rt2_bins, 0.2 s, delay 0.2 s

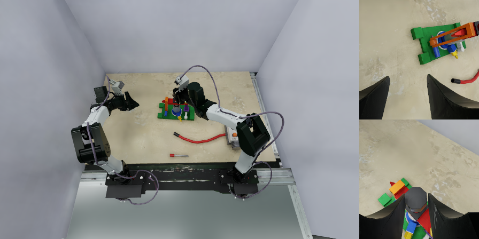R 419 27 208, 73 62 -28, 65 -76 2, 30. L 391 272 146, 63 -60 -49, -37 -79 49, 54. Camera -163 8 966, 48 0 -88, -1 -100 -1

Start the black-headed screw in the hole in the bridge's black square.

0 128 128 126 128 129 128 207 128 128 128 128 128 128 99
